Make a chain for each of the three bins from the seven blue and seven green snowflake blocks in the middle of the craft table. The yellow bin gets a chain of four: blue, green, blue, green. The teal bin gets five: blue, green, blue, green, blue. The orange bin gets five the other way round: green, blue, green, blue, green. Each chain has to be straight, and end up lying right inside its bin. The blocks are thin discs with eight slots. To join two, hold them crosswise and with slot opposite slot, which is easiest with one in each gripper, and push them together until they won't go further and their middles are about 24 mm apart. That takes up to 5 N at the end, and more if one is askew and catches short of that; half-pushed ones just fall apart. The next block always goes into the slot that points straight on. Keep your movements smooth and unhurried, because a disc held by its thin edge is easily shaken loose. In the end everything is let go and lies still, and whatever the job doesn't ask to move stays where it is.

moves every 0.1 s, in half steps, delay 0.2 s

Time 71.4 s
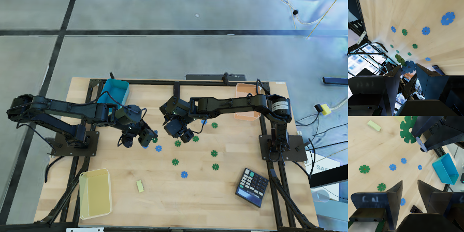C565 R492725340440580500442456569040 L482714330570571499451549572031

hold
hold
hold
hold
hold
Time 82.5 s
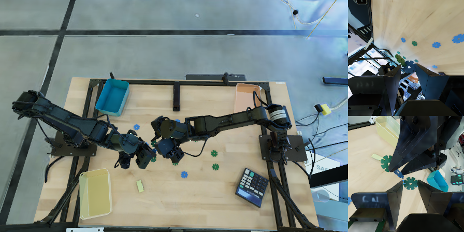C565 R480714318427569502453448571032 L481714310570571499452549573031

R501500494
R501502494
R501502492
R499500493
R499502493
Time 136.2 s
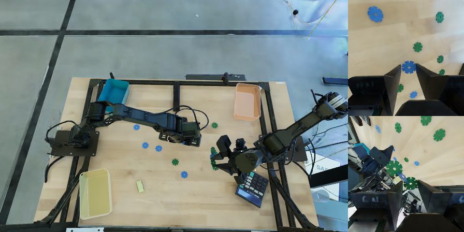C565 R541714300431572503549550429032 L515743328532594507591471469031

L527448425509520480500
L535432403512526473500
L535432406510526474500
L538432410510526474500
L543432409510526474500
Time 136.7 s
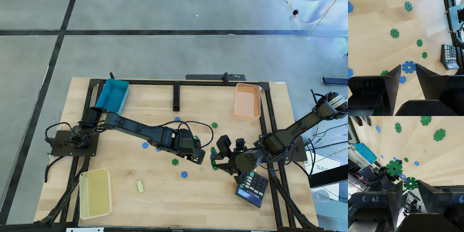C565 R541714300431572503549550429032 L522732310548587506578460452031

L548436416511526476500
L553436419510526474500
L553444442510526474500
L552452459510526474500
L542466482506514485500
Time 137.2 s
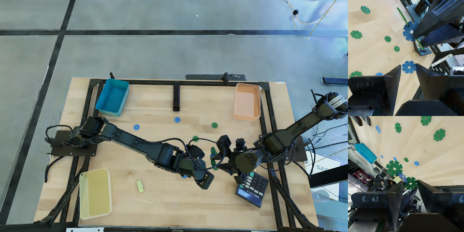C565 R541714300431572503549550429032 L534718289566575499555451432031

L532474492501504494500
L517484502
L506492508
L501496507
L499494506
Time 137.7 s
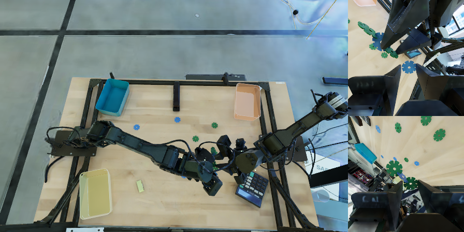C565 R541714300431572503549550429032 L541714287571571497547450428031

L501492507
L501492507
L500494503
L500494500
L500494500
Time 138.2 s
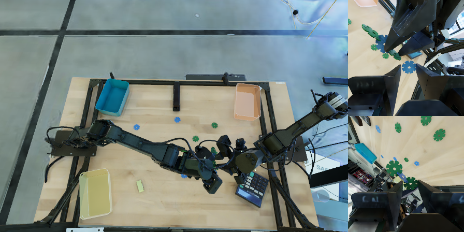C565 R541714300431572503549550429032 L541714289570571497547450428031

L501494502
L500496500
L500496500
hold
hold
hold
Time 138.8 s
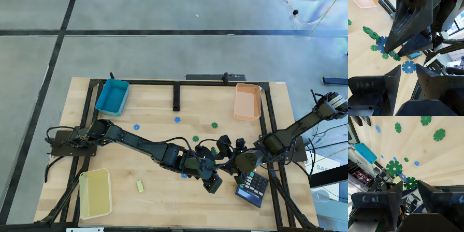C565 R541714300431572503549550429032 L541713289571570497547449428031

L501500504
L502502509
L500500510
L500498510
L499498506
L500502503
L499500506
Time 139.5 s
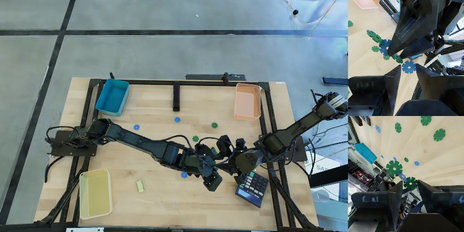C565 R541714300431572503549550429032 L542713291571571497547449428031

L500498510
L501500507
L499500506
L501500507
L501498507
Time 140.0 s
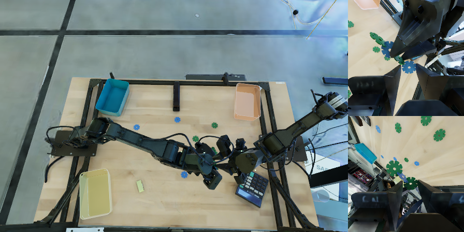C565 R541714300431572503549550429032 L541713292571571497547449428031

L500498510
L500500510
L500500510
L503500513
L502500512
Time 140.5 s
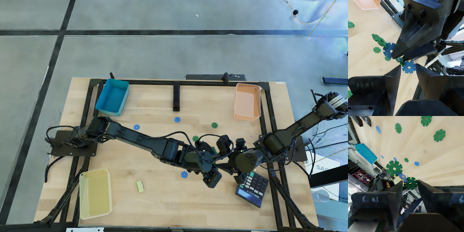C565 R541714300431572503549551429032 L541713293571571496547449428031

L502500512
L501498514
L501500514
L503498510
L502498509
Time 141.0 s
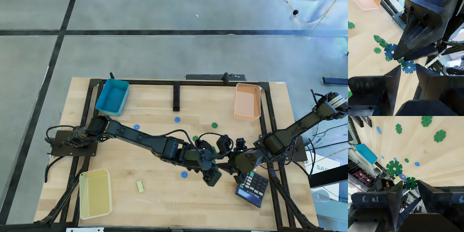C565 R541714301431572504549551429032 L541713294570571495546449428031

L502498509
L502500509
L502500509
L502500509
L502500509
L502500509
L502498509
L502500509
L502500509
L502500509
R501500504501500502514 L502500509
R502498512501500502511 L502500509
R505496509500500500506 L502498509
R509494505
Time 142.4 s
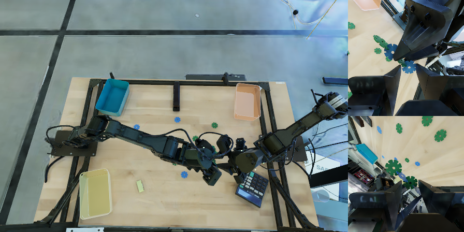C565 R541713301430571504548551429042 L542713297571571497547449428031

R524480501 L499500496
R534468501
R545458502
R552452502
R532470502536468500500
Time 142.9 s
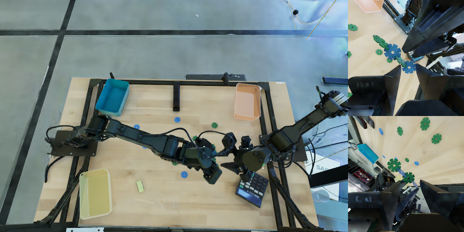C565 R547707301430572503549551430042 L542713296571570497547449428031

R510490503568436499500
R500502503587418497500
R501502502586420495500
R501502502586422495500
R500502503587420497500
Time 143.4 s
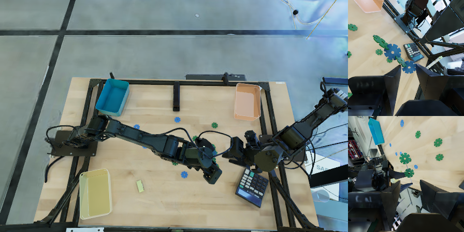C565 R551702301429571504571571493042 L542713296571570497547449428031

R500502503587420497500
R501502504586420495500
R500502503584422497500
R500502503584422497500
R501502502587420497500
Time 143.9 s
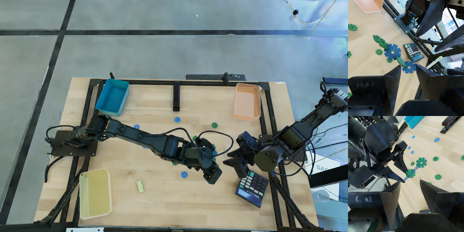C565 R550702301429570504543539582042 L542713296571570497547449428031

R501502502587420497500
R500502503586420495500
R500502503586420495500
R500502503586420495500
R500502503586422498500
